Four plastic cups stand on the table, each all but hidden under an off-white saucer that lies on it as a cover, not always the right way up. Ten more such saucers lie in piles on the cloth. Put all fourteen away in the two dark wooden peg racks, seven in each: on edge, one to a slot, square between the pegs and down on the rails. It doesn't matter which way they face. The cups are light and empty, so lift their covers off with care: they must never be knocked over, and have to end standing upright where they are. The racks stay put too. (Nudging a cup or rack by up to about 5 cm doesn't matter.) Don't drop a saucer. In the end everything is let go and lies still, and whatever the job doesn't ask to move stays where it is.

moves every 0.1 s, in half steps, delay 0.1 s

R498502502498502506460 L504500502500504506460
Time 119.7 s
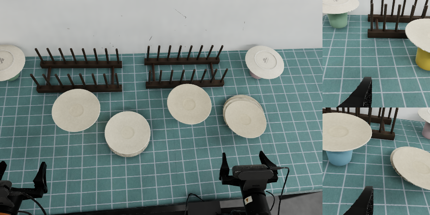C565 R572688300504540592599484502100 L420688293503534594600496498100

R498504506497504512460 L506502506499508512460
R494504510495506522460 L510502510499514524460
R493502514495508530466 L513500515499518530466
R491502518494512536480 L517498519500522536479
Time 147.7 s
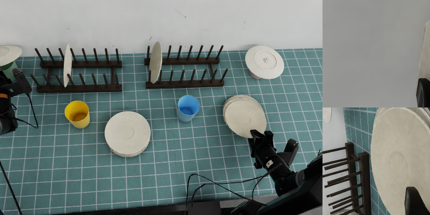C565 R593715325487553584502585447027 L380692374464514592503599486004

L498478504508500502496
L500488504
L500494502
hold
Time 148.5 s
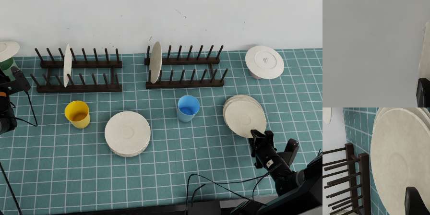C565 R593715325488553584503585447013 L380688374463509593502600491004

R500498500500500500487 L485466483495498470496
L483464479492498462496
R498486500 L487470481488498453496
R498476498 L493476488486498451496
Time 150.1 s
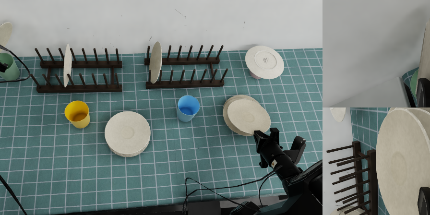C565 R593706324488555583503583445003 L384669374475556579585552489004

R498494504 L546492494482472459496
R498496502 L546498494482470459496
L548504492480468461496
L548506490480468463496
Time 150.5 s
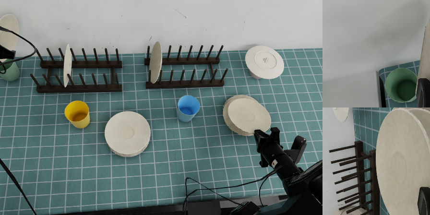C565 R593705324488554584503584446003 L391664375477566572595531501004

L534510490483476475496
L529512487485480479496
L525512489487482483496
L523512489487482483496
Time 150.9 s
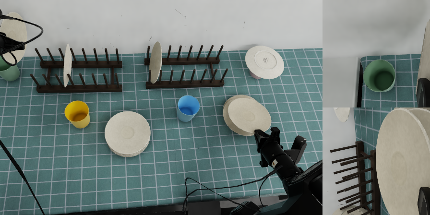C565 R593705324488553584503584446003 L397663374478572566597520510004

L521510489487484485496
L515512489488488489496
L513512489488490491496
L515512489488490491496
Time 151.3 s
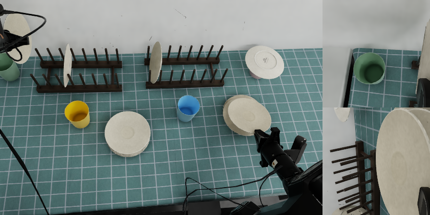C565 R593705324488553584503584447003 L400663374479575563598512518004

L517512489488490491496
L519512489490490490496
L512514491490492494496
L506516490490494496496
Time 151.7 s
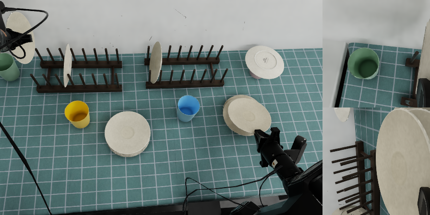C565 R593705324488553584503584447003 L403662374480577561597508522004

L502516490492496500496
L500516490492498500496
L500516490492498500496
L500516490492500502496
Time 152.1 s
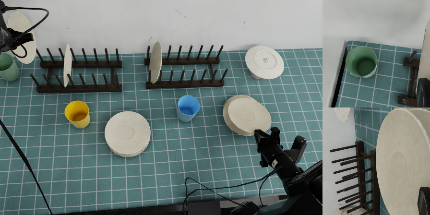C565 R593705324488553584503584447003 L403662374480577560597507523004

L500514492492500500496
L500512494
L500508496
hold
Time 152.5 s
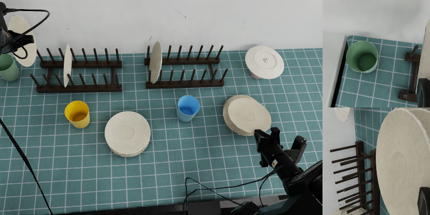C565 R593705324488553584503584446003 L403664373480579557597508523004

hold
hold
R494494510504500492498
R487488517507498484498 L500500500
R479480531509496474498
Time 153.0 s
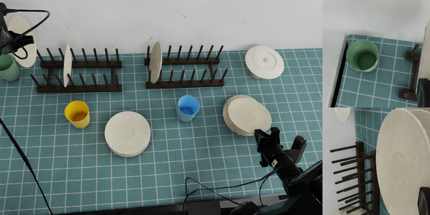C565 R593705325489553584505585447003 L403664373480580557597508523004

R474472539512494464498
R474468541514494459498
R474468541514496455498
R472464541514496455498
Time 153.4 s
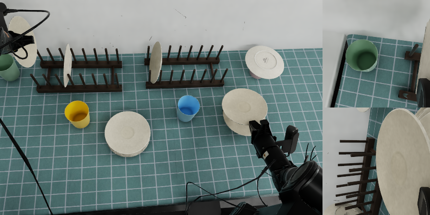C565 R587700332494547588527586456003 L403664373480580557597508523004

R472460539514498455498
R472456537514498455498
R470454537512496452498
R466452535512496452498
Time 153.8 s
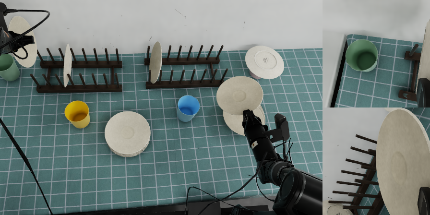C565 R581695339501541591550578464003 L403664373480580557597508523004

R464448538512496452498
R462442542512496454498 L502514504496500500496
R458440544512496454498 L504528506494500500496
R454440542510496454498 L506542508494500500496
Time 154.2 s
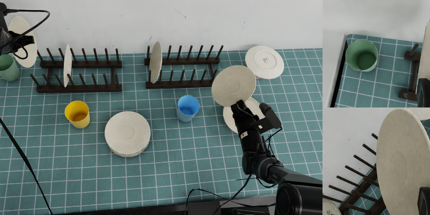C565 R575690344507536593569565469003 L403665373480580557597508523004

R450442542510494454498 L510550508494500502496
R446444540506496454498 L514554509496500504496
R440446537504496454498 L518556509500500506496
R436452535502498452498 L518556507502500508496
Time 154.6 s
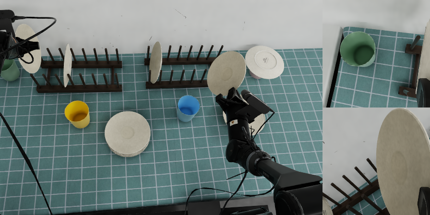C565 R567682351512530595585545475003 L404673373480582553597510522004

R436456533500498452498 L518558507502500508496
R433454531500498452498 L516558509502500508496
R435452527500500456498 L516556509502500506496
R451462518499500470498 L512540509
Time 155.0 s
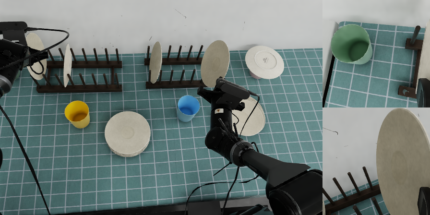C565 R557676356518527595595520477003 L407683373476581553597514522004

R459466514499500476498 L510534506502500504496
R461470512499500478498 L508530506
R462468510499500478498 L508530504
R462470508501498482498 L508528504
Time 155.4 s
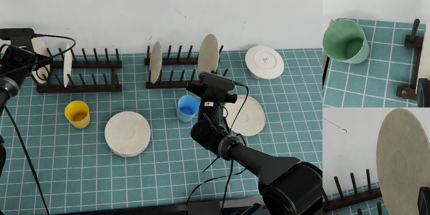C565 R550672359523526594597502476003 L409689373475581553596515522004

R472476507500498490498 L508520504
R476478507500498492498 L506518504502500504496
R476480507502498492498 L504518504
R476478505502498492498 L504520502
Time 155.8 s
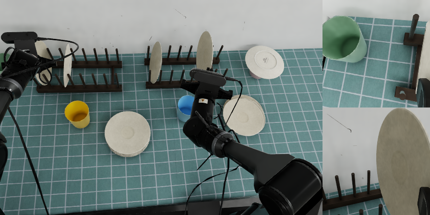C565 R548670359525526593597495476003 L409692374474580554596516522004

R474478505502498494498 L504522502
R474476505502496494498 L504522502
R476478505502496494498 L504518502
R480482505 L504512502
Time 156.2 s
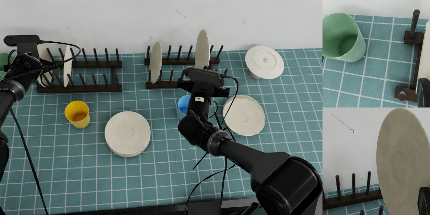C565 R545669360526525593596489476003 L409695373474580554596517522004

R484484503 L504508502
R488486503 L504504502
R488486503 L504504502
R486486503 L502504502
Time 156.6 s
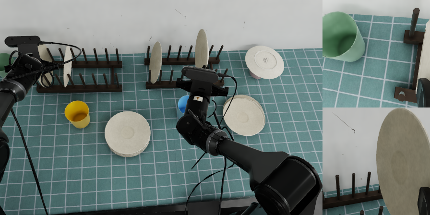C565 R545668360527525593596488476003 L410695374474580554596517522004

R488486503 L502504502
R490488504 L502504502
R492492502
R494492502
R494494502
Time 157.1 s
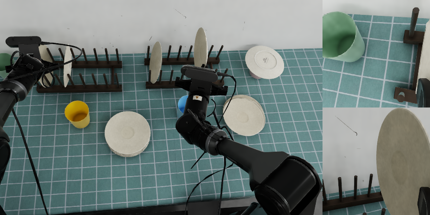C565 R544667360526524594596488476003 L410696374473580554596517522004

R496496500
hold
hold
hold
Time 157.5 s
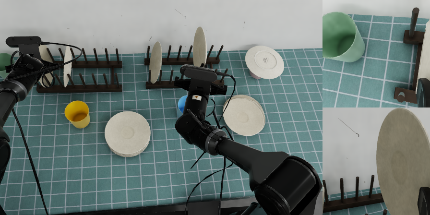C565 R543667360525524594597488477003 L410696374473580554596517522004

hold
L500500500500500500514
L500500500500500500514
L500500498500500500510
L498502496
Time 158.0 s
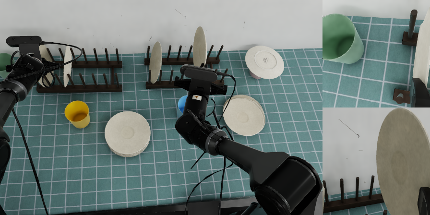C565 R543667360525523594597489477003 L410696374474579555596517522016

L503488486
L509472474
L530464461496504500500
L546466452494508498500
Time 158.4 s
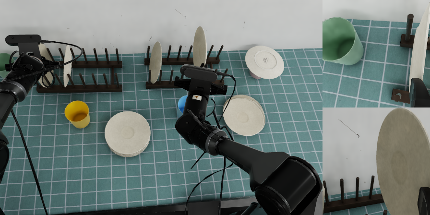C565 R543667360525523594597489477003 L412690373474578557596516521016

L566488457492516498527
L576506465490522496527
L579520471490524496514
L581526476490526496500
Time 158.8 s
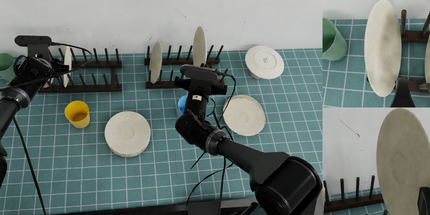C565 R543667360525524594597489477003 L424688368482580558598514510043

L585526480494528494500
L587526484494528494500
L587526484496528494500
L587528484496528494500
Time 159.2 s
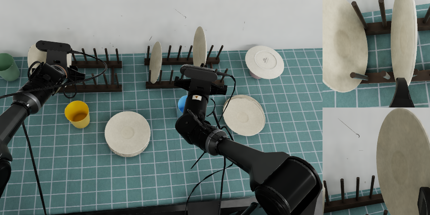C565 R543667360525524594597489477003 L437690366493581558599512496043

L585532484496528496500
L585536484494528496500
L585540482494528496500
L583542482494528496500
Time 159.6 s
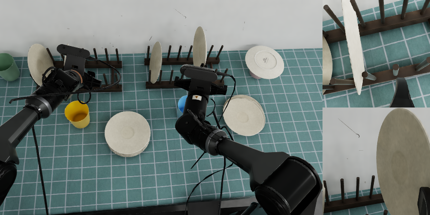C565 R543667360525524594597489477003 L454693365506581559597508479043

L583540480496528496500
L583540480496526496500
L583540480496526496500
L583542478496526496500
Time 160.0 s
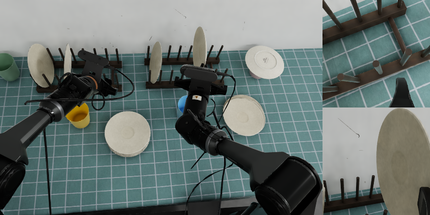C565 R543667360525524594597489477003 L468698362518580557593505464043

L583540478498526496500
L581538478498526496500
L581538478498524498500
L581536478500524498500
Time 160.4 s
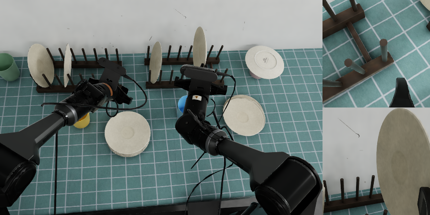C565 R543667360525524594597489477003 L482703359528580553587503451043

L583534478500524496500
L579530479502524496500
L571528481502520496500
L559526483502516498500
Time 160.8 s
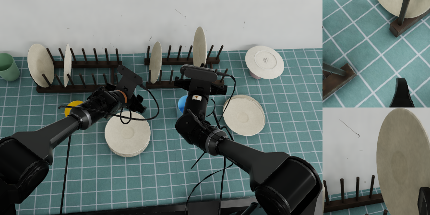C565 R543667360525524594597489477003 L495707355536579550580502440043

L549522486500514498500
L532518489500510498500
L526516491500508498500
L522516493500506500500
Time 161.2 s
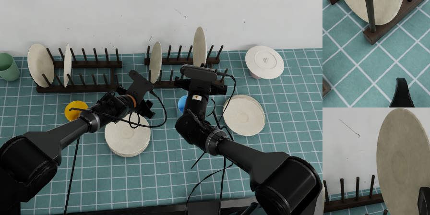C565 R543667360525524594597489477003 L502709353541577549576501435043

L520516493500506500500
L518514493
L518514495500506500500
L518514495
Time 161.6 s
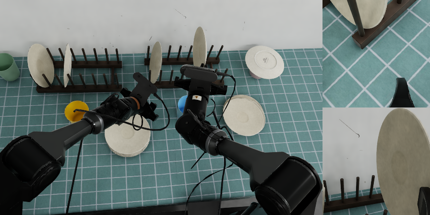C565 R543667360525524594597489477003 L505710352542577548574501433043

L516514495500506500500
L512512495
L506510496
L502510498
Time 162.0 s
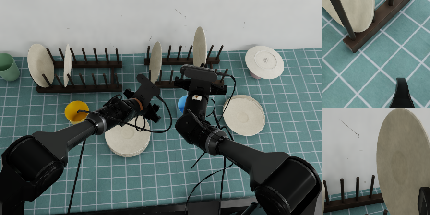C565 R543667360525524594597489477003 L508711352544576547572502431043

L502510498
L500510498
L500510498
L500508500
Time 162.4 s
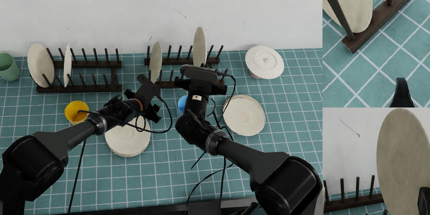C565 R543667360525524594597489477003 L508711352544577547572501431043

L500504500
hold
hold
hold
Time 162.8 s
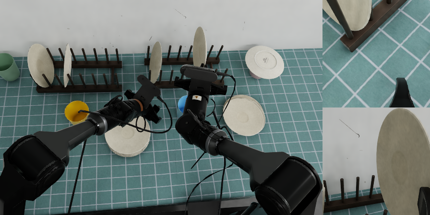C565 R543667360525524594597489477003 L508712351544577547572501431043

L502518506
L506536510
L508548510
L504552510
L498544504
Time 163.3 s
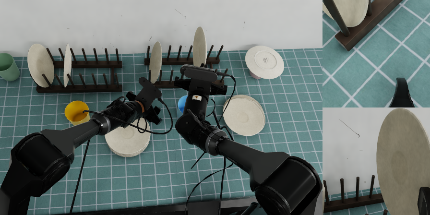C565 R543667360525524594597489477003 L509719352544577546572501430043

L492538498500500500500
L485530487496498504500
L477526481494498508500
L471518475490498508500
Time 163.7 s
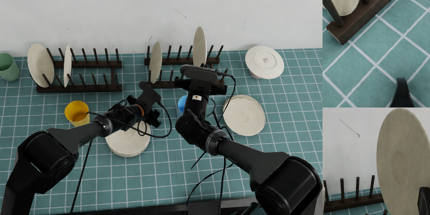C565 R543667360525524594597489477003 L509723352543577546572501430043

L469512471490500510500
L467504469490500510500
L465504466489498512500
R498510508498500500498 L463508466487500511500
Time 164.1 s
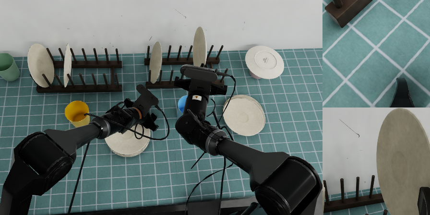C565 R543667360525524594597489477003 L506724348541580543572501430043

R497522516494500500498 L464510464487500511500
R495532524492500502498 L464506464489500512500
R493536530490500502498 L462506462489500512500
R497536534490500502498 L460504460490500510500
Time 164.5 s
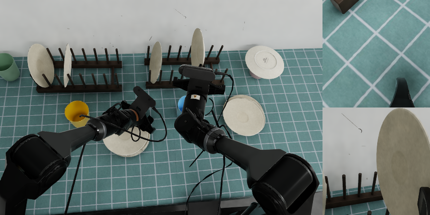C565 R542670362524526593597488478003 L502722345539582541572501430043

R498538536490500502498 L462502460492500510500
R500540538490502502498 L460502460492500510500
R498540540490500502498 L462500460492500508500
R498542540488500501498 L462500460492500508500
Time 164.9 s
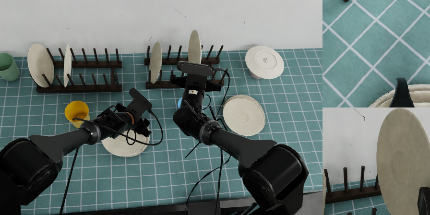C565 R542676366524532592597488479003 L499720341538583541572501430043

R498544540488500503498 L462500460494500508500
R496548538486500501498 L462496462494498506500
R496552536486500501498 L464494462494498506500
R499556534486502501498 L464492462494500506500
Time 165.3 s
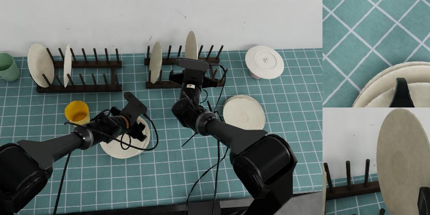C565 R541683372523538590597489480003 L495718336537584540572501430043

R503558532484502501498 L464486464496500504500
R503554528486502501498 L464478464500500502500
R503548522488500501498 L463478466500498500500
R503538518490500500498 L469480473502498498500
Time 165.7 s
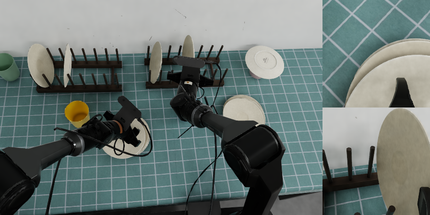C565 R540692377522546586597488481003 L490714330537585539571501430043

R503530514492502500498 L475482479
R503522512494502500498 L479482483
R506518510 L483484487502500498500
R506518508496502500498 L482486489
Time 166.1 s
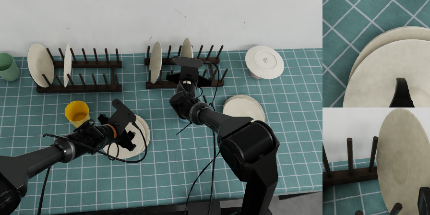C565 R540696378522548585597487482003 L487712327538584540571501430043

R506516508496502500498 L482488489502500498500
R506516510496502502498 L484488489
R504516510496500502498 L484488489502498498500
R506512508 L486492493
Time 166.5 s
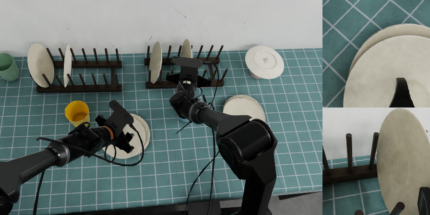C565 R540698379522550584597487482003 L486709325539583540571501430043

R504508506 L490496496
R504506504 L490498498
R504504504 L492500498
R504504504 L492500500
R504504504 L492500500
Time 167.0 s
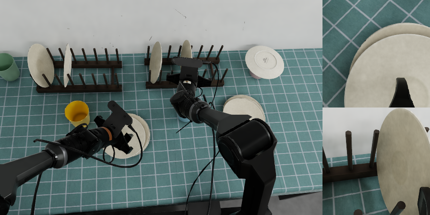C565 R540698379522550584598487482003 L486709324539582541571501430043

R502504504 L494500500
R502504504 L496500500
R502504502
R502504500
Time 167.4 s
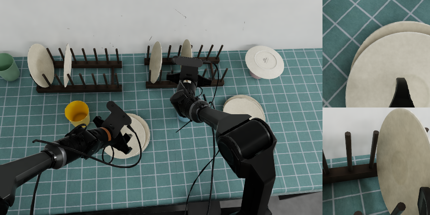C565 R540698379522550584598487482003 L485709324539583541572501430043

R502504500
R502504500
hold
R502504498
R502504498
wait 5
R502500500500500500516 L496498498504506502486
R500500500500500500516 L492498496508510504486
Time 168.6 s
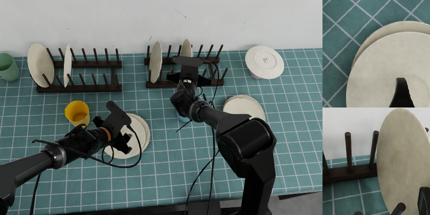C565 R541698380522550584598487482007 L485709324539582541571501430036

R500500500500500500511 L484496491516520511491
R494500498 L480496489519524513500
R487490479 L477496487525530515500
R484480461 L475496485527534517500
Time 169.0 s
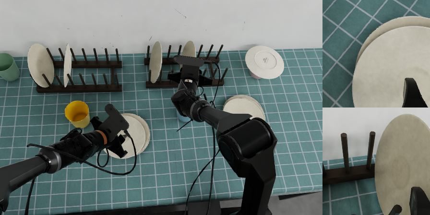C565 R542698380523550583597487481018 L482708322539581544563511423028

R493476436496496492500 L477496485529534517500
R502474420493492482500 L477496485529534517500
R505482438493492484500 L484496489519524513500
R517492439491490476510 L486496489519524513500
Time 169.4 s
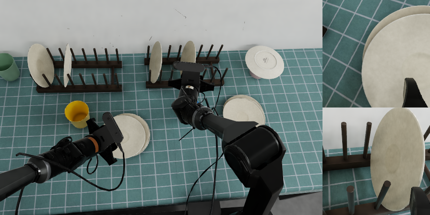C565 R542695370524551582597481484018 L478707320541577548546528416028

R525498433487486469510 L485496487523526515500
R520498445489490473505 L486498489520520511500
R524500445487488471500 L485498487521524515500
R531502439485486467500 L483496485523524515500
